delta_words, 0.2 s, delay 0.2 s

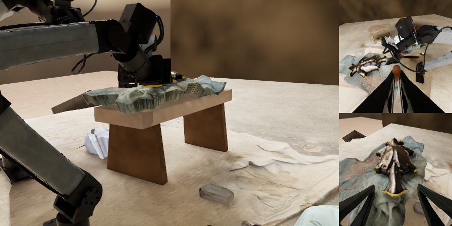R -49 107 769, 22 46 86, 98 -10 -19, 87. L -225 -26 793, 80 38 -47, -52 5 -85, 13. Camera 415, 0 24 97, 100 0 0

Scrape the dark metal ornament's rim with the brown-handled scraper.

R left 12 up 29 near 37 ccw 1 open 1 L left 39 down 70 near 21 tipaway 8 ccw 3 tipleft 23 close 13
